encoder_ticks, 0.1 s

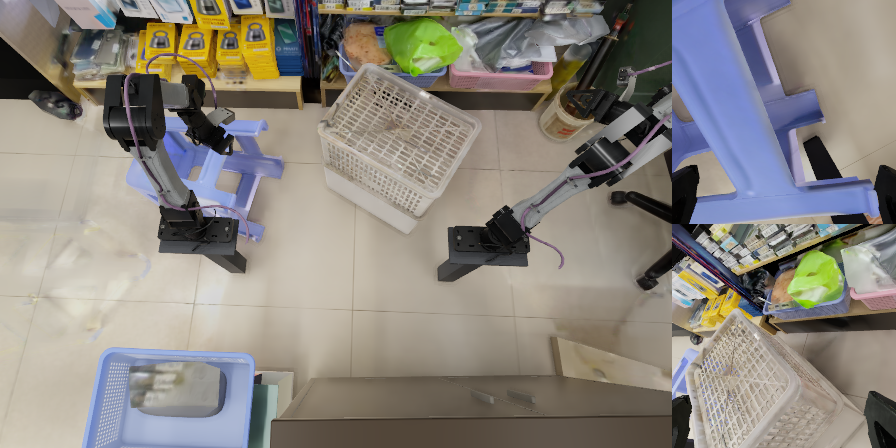R joints -53 110 87 -77 -67 -60, 325 -576 670, 70 60 -38, 31 -74 -60, 88. L joints 3 109 52 -34 8 34, 285 394 432, -2 -14 -99, -50 -86 13, 89. Camera -284 -1 1507, 29 2 -96, 4 -100 -1
1441,3299,3041,1168,1283,1360,88,2086,3293,2638,1662,2135,2429,89

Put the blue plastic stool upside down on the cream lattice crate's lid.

1441,3301,3042,1166,1281,1359,90,2132,3329,2635,1697,2112,2386,90
